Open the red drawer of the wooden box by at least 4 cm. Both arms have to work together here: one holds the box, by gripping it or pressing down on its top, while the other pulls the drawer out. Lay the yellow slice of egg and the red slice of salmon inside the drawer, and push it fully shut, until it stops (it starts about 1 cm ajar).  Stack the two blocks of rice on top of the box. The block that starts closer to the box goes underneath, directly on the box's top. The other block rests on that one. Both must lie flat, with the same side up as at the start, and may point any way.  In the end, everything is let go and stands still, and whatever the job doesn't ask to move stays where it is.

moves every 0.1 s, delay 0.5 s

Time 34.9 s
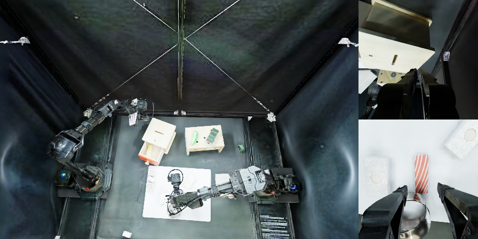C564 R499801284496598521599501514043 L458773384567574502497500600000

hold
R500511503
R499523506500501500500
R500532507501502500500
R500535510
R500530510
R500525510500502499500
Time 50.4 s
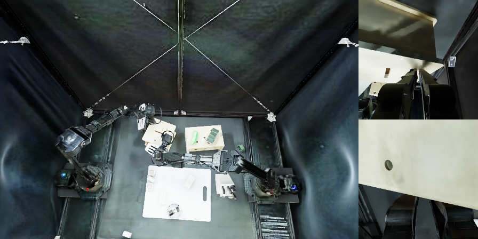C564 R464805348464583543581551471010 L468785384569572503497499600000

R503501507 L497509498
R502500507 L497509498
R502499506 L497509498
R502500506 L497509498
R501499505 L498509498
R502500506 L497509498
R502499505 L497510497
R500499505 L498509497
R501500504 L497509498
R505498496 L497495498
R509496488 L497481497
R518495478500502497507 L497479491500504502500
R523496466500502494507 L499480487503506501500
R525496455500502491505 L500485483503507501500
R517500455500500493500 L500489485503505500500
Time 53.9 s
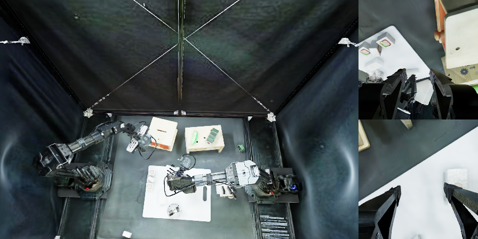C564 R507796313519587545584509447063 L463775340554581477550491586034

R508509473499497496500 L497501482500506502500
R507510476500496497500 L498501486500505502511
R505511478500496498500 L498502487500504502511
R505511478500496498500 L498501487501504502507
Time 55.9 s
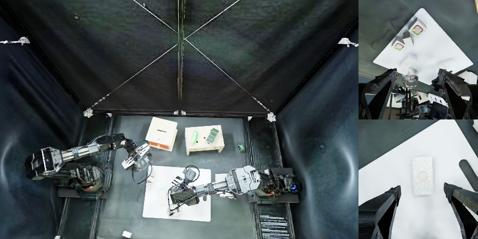C564 R515799301528585544585500447063 L461772316541586468574490566063

hold
hold
hold
hold
L506501514503504501488
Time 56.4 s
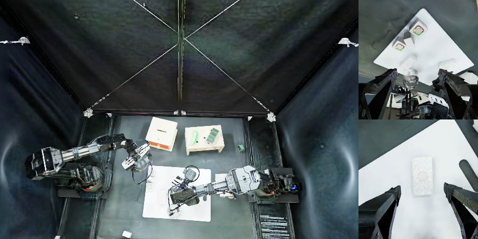C564 R515799301528585544585499447063 L461772316540586468574490567063

L513500528506507501488
L517498539508508501493
L514497533506505500500
L514497533507506500487
L517497537508508500487
L518497543509508501493
L514496535507505500500
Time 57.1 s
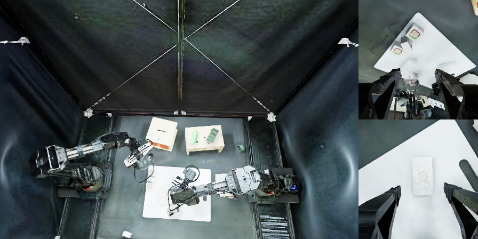C564 R515799301528585544585499447063 L463774320536588469578490561051

L514496535507506500487
L516496538508507500487
L517496544509508500493
L513495535507506500500
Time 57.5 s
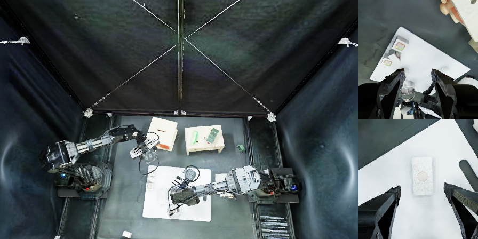C564 R515799301528585544585499447063 L469774330531591472584487553039

L513495534507506500487
L515495538509507500487
L516495544510508500493
L511494535507506500500
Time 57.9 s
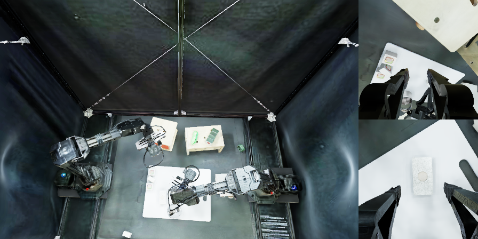C564 R515799301528585544585499447063 L474775341527593477589485544027

L511494536507506500491
L514494539508507500491
L516494544510508500500
L511493535508506500500
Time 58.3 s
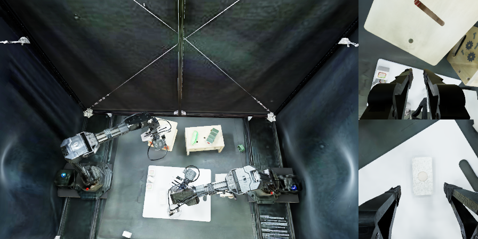C564 R515799301528585544585499447063 L480776352524595482593484534014

L511492535508506499500
L513493539509507500500
L515493545510508500500
L510492536508506500500
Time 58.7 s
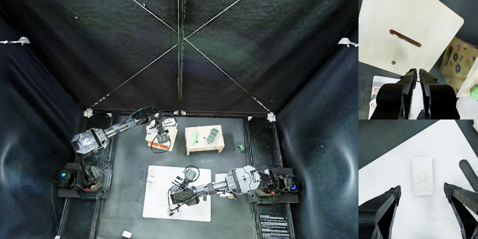C564 R515799301528585544585499447063 L485777363520597487596483524001

L508493533508505499500
L509494531508505499500
L509495530507505499500
L506493528506504499500
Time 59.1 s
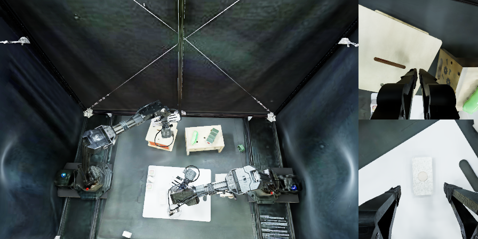C564 R515799301528585544585499447063 L490778372518598492597483515000

L504491524505503499500
L502490520505502499500
L502491516504501498500
L501492514504501498500
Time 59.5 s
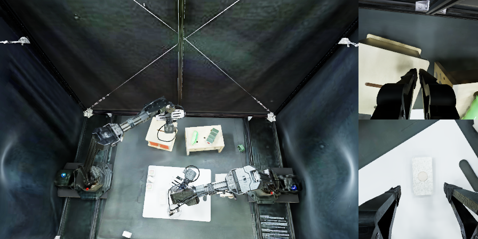C564 R515799301528585544585499447063 L495781382516599498599484504000

L500493513504501498500
L500493513504501498500
L500492513503500498500
L500491513503500498500
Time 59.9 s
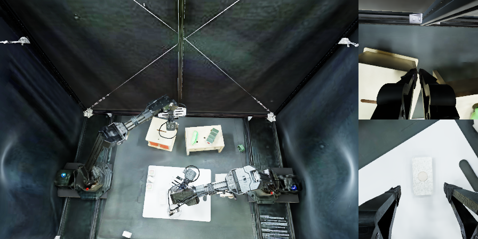C564 R515799301528585544585499447063 L498783387515599501599485500000

L499489511503500498500
L498486510503500497500
L498485509503499497500
L498485508503499497500
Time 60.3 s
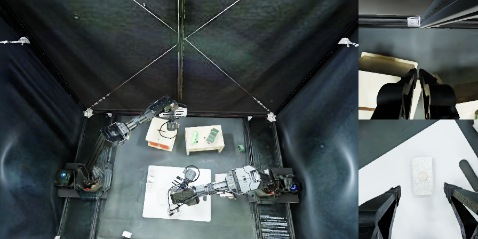C564 R515799301528585544585499447063 L499785389514599502599486498000

L497486508502499498500
L496486508
L497486506
L499487504
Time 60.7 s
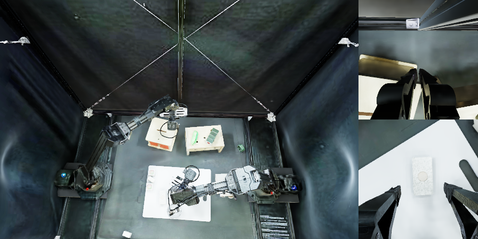C564 R515799301528585544585499447063 L499786390514599502599486497000

L500489503
L501492501
L501495501
hold
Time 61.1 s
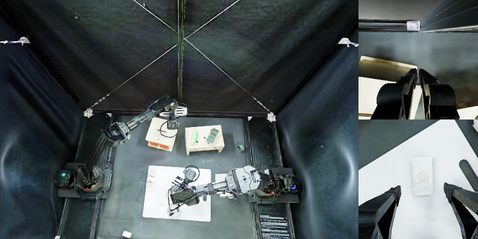C564 R515799301528585544585499447063 L499786391514599503599486498000

hold
hold
hold
L498509500
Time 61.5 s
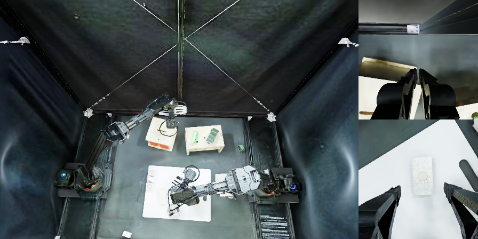C564 R515799301528585544585499447063 L499783392516599504599484498000

L497518500
L496524499
L496523499
L496514496
L495510492
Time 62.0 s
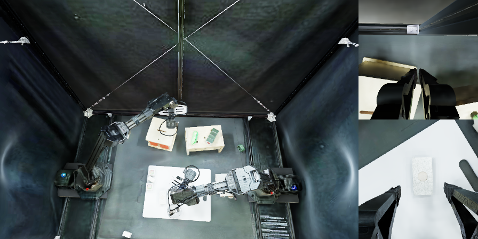C564 R515799301528585544585499447063 L499783392516599505599484498000

L494506489
L494504486
L495505483
L495505483
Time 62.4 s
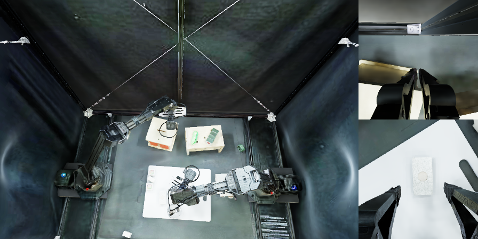C564 R515799301528585544585499447063 L498788392517598505599484498000

L498505486
L499506486
L499507485
L499508483
